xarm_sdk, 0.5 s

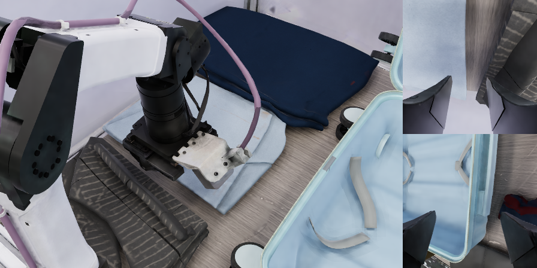R 306 -276 170, 65 47 -60, 13 -84 -52, 88. L 263 407 69, 9 -1 -100, -100 -1 -9, 46. Camera -115 -12 698, 52 46 -72, 65 -76 -1
right.set_servo_cartesian([305.9, -275.8, 170.0, -138.9, -37.8, -19.1])
right.set_gripper_position(850)
left.set_servo_cartesian([262.5, 407.1, 68.9, -174.8, -0.6, -89.6])
left.set_gripper_position(442)

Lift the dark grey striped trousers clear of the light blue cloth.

right.set_servo_cartesian([306.0, -275.8, 170.1, -138.9, -37.8, -19.2])
left.set_servo_cartesian([273.3, 410.9, 60.2, -173.3, -0.2, -89.8])
left.set_gripper_position(440)
